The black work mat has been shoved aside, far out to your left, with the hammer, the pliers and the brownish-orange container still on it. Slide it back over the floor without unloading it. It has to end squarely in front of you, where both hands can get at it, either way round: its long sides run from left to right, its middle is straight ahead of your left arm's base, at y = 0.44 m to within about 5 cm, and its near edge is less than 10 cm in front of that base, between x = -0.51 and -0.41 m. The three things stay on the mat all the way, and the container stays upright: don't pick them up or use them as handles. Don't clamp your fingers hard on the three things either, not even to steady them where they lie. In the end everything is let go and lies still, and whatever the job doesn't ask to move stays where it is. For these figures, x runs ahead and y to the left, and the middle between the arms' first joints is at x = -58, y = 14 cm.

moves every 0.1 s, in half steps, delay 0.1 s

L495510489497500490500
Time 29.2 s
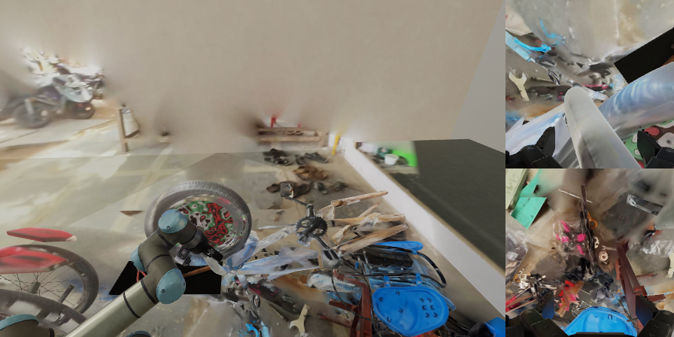C527 R606694324524589538416499555088 L458690427528587539418501558087

L488520477493498480500
L479536461490496463500
L477546455491494453500
L468560462496490444500
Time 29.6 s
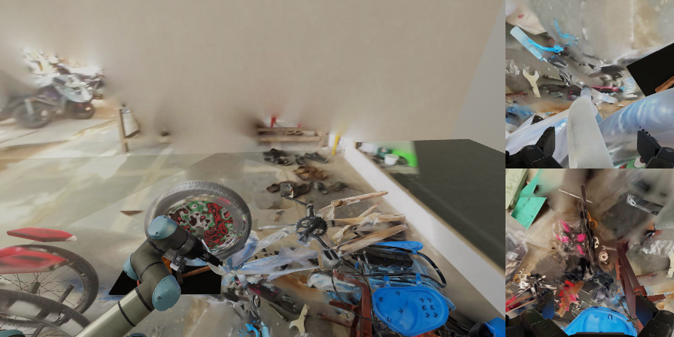C527 R606694324524589538416499555088 L456695422541584536419516556087

L461566474501488443500
L443578499504478448500
L432586515505472455500
L414594535499462468500
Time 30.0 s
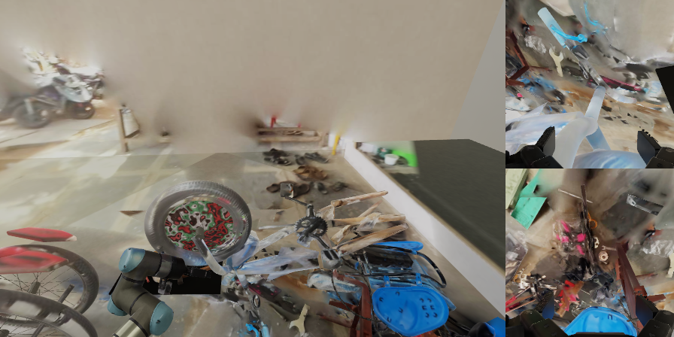C527 R606694324524589538416499555088 L448707419563565542424543548087

L407596545493458476500
L399592558480454482500
L397588562473454483500
L399578568461454484482
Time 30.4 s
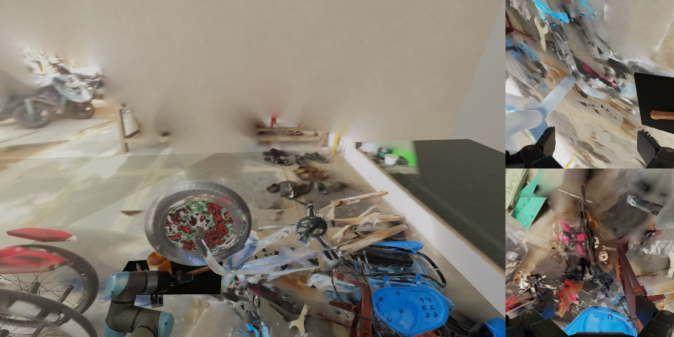C527 R606694324524589538416499555088 L431724427560559555422557524087

L402574573456454483482
L411562579450456479465
L414558579449460477480
L422550580448462476466
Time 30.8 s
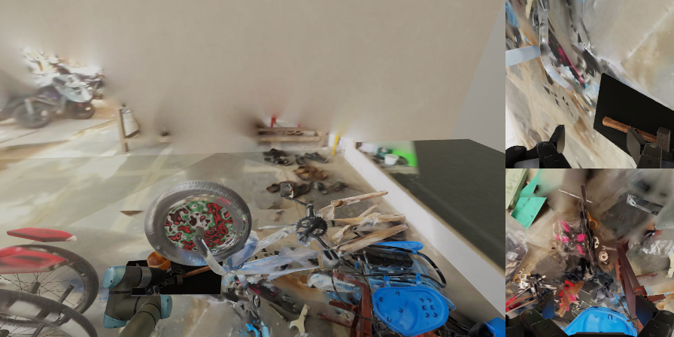C527 R606694324524589538416499555088 L414738440552568553428568484062

L426546582448464476480
L435540584449466473465
L436536585449468470480
L443530588448470468465
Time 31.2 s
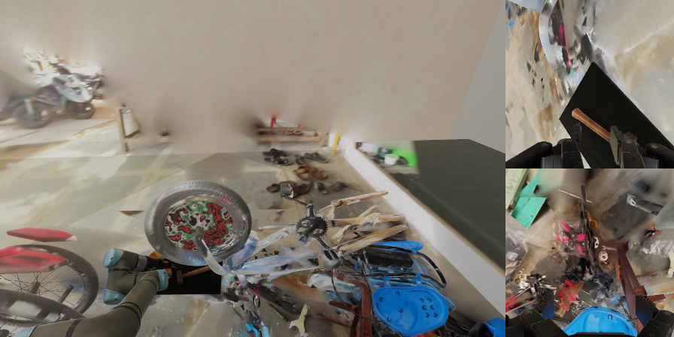C527 R606694324524589538416499555088 L401746455553575540447566447027

L445528591448470468480
L449524593449470467483
L450522595448470466500
L455516599448470466500
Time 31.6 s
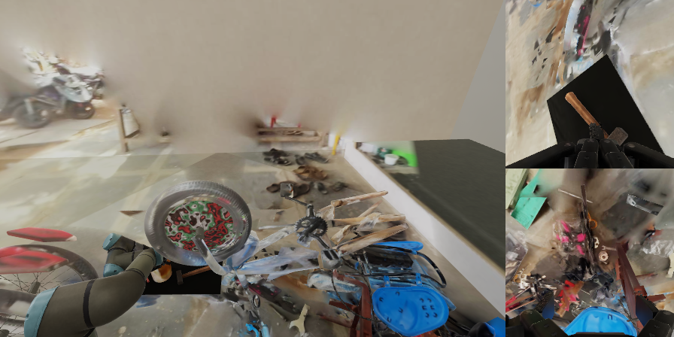C527 R606694324524589538416499555088 L391751471562574527473552419000

L459514604448472466500
L463512610450472465500
L464512614450472465500
L471514621449472463500
